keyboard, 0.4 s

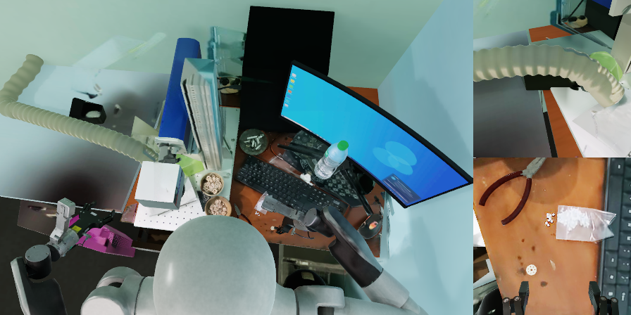R 177 1155 214, -31 92 22, 42 -8 90, 69. L -454 1082 232, 35 60 72, 90 -2 -43, 69. Camera 1204, 1 93 37, 100 -1 0

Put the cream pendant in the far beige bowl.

R> a8 f10 s6 k5 q5 l4
